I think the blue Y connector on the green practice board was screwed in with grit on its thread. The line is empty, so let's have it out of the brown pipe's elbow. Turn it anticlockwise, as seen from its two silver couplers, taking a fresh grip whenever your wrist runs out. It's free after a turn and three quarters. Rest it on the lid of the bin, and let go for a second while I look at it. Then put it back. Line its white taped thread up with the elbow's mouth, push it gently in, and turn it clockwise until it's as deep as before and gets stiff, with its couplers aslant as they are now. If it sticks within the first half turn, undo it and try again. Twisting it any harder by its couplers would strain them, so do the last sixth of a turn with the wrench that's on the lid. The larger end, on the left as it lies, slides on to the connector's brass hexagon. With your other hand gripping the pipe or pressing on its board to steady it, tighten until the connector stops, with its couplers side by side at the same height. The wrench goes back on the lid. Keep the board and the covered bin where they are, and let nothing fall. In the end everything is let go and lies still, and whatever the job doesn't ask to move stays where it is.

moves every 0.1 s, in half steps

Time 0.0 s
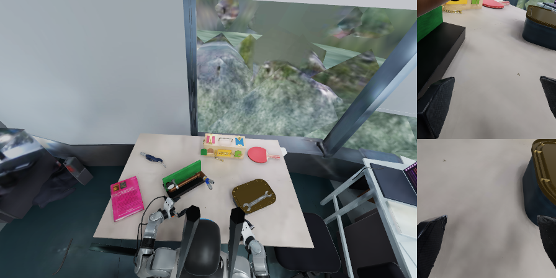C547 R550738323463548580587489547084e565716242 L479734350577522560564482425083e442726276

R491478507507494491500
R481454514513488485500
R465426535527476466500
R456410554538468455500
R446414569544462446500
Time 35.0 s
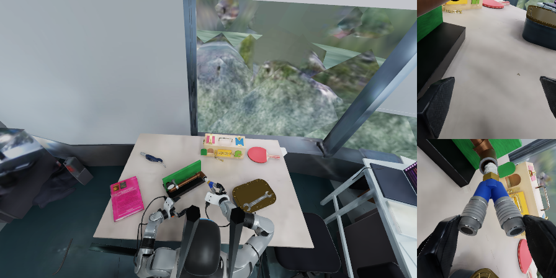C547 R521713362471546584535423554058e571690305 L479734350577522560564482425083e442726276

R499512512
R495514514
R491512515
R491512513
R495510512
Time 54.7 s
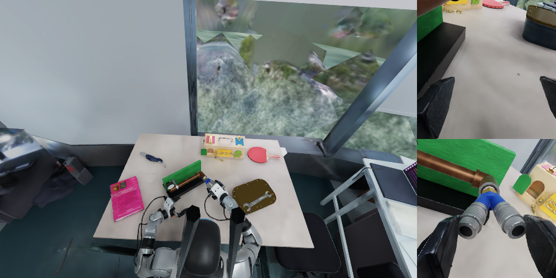C547 R516716369447530579577477560058e563716298 L479734350577522560564482425083e442726276

R504496502455524566500
R504498500480510530500
R500498498496502504525
R500498498500502500525
R496500494500498500516
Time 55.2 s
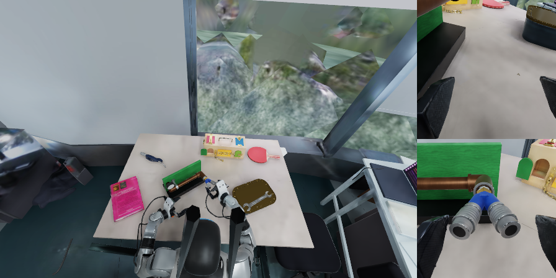C547 R517716370449531580585502553081e558719299 L479734350577522560564482425083e442726276

R489496493
R492496495
R494500497
R496500498
R496502498525486464500
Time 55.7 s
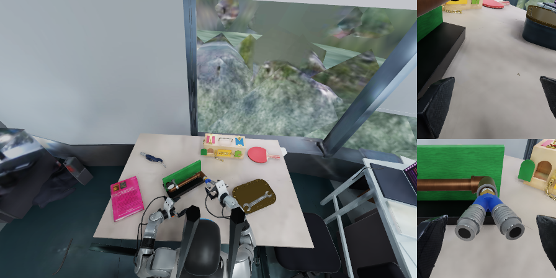C547 R516716370447530579583500556082e559718299 L479734350577522560564482425083e442726276

R498504500548474428500
R498500502566466402500
R490498499568462400500
R492500499568462398500
R494502499570462398500
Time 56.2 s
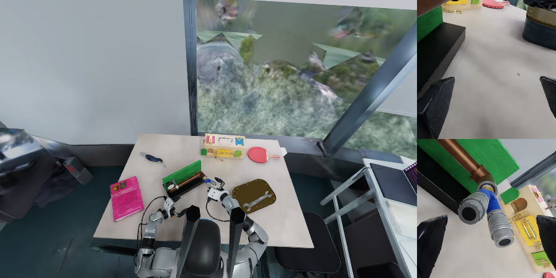C547 R516716370448531580540426554082e569708299 L479734350577522560564482425083e442726276

R496502500570462398500
R500504502569464396500
R502502502569466396500
R502502504571466396500
R504502506571466396500
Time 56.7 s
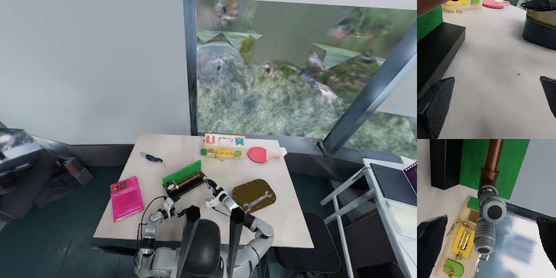C547 R515716369447530579460409508082e573697301 L479734350577522560564482425083e442726276

R506500505571466396500
R508498505571466396500
R509498507571466396500
R509500507571466394500e498480504
R509498509573466393500e498480504
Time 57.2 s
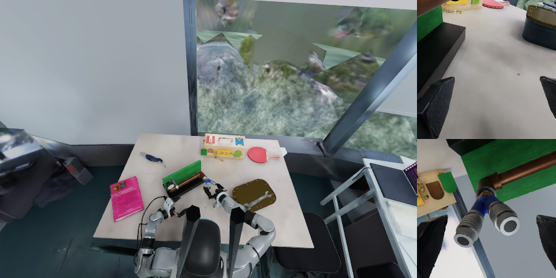C547 R514717368447531579416471454082e573690303 L479734350577522560564482425083e442726276

R511494511550480429500
R511488513527492468500
R509492511509500493500
R509488511508502497500
R507488511506504499500
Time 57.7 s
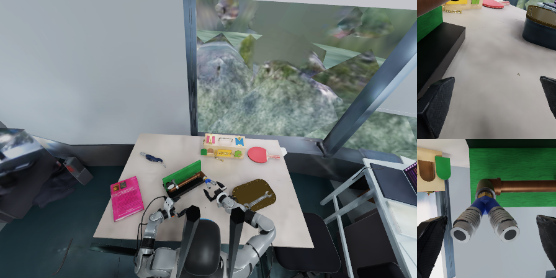C547 R515718368447531579417497445082e573689304 L479734350577522560564482425083e442726276

R507486509506504499500
R505488510
R503488506
R502492504
R500494502
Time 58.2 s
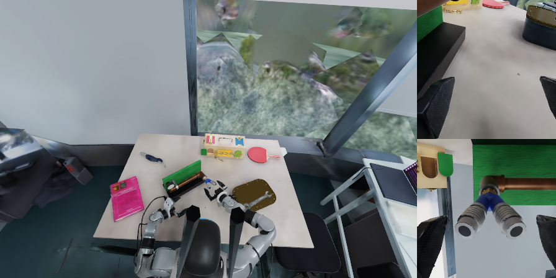C547 R515717369448530580416499446082e573689304 L479734350577522560564482425083e442726276

R500496502
hold
hold
R500500500500500500465
R500500500500498500465
R500500500500500500478
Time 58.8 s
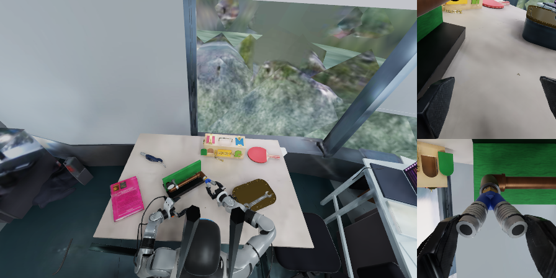C547 R515716369448529580416499446058e573689304 L479734350577522560564482425083e442726276

R500500500500500500490
R500500500500500500490
R500500500500500500490
R500498500477512538490
R500498500452526576490
R500498502433536604490
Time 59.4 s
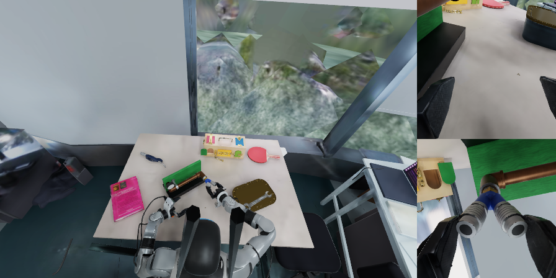C547 R515717369448529580416469456058e573692303 L479734350577522560564482425083e442726276

R502498502429538608490
R502498502427538611490
R500498502427538611490
R500496502427538611490
R500496502427538611490
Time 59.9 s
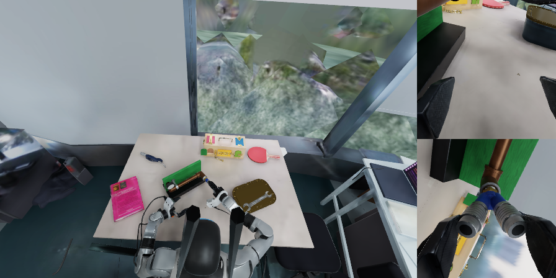C547 R515717370448530580466407512058e572700301 L479734350577522560564482425083e442726276

R500496502427538611490e481560488
R500496502429538610490e475564488
R500494502454526572490
R500494500479512534490
R500494500497504510490
